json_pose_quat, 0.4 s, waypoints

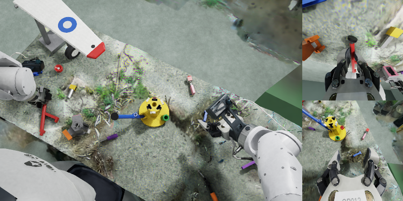R 491 -245 120, 26 77 -58, 95 -32 -1, 74. L 292 289 15, 12 6 -99, 49 -87 1, 12. Camera 176 -213 956, 30 17 -94, 48 -88 0
{"right": {"position": [0.491, -0.245, 0.120], "rotation": [0.270, -0.723, -0.515, -0.373], "gripper": 0.074}, "left": {"position": [0.292, 0.289, 0.015], "rotation": [0.013, -0.966, -0.251, -0.065], "gripper": 0.012}}

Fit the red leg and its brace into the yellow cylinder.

{"right": {"gripper": 0.075}, "left": {"position": [0.292, 0.289, 0.044], "rotation": [0.013, -0.966, -0.252, -0.064], "gripper": 0.000}}
